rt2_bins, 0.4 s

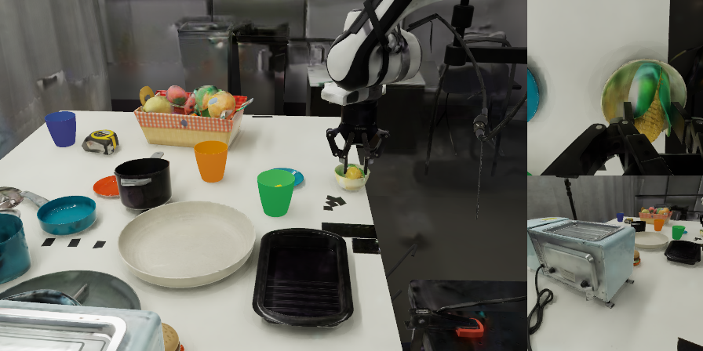R 251 -584 49, -2 2 -100, -100 8 2, 40. Camera 413 460 566, 4 -89 -46, -100 -4 0

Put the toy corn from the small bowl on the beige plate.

0 127 130 125 128 128 128 139
